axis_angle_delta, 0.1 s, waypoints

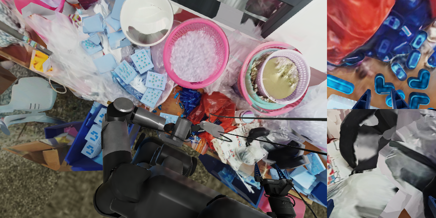R 236 -427 153, 76 27 -60, 35 -94 2, 101. L 236 50 63, 14 -21 -97, -83 -56 0, 21. Camera 228 191 993, 6 3 -100, 43 -90 0

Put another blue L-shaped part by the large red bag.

left position: 0.2 0.1 1.0; rotation: -0.98 0.16 -0.07 0.6; gripper: 2.1
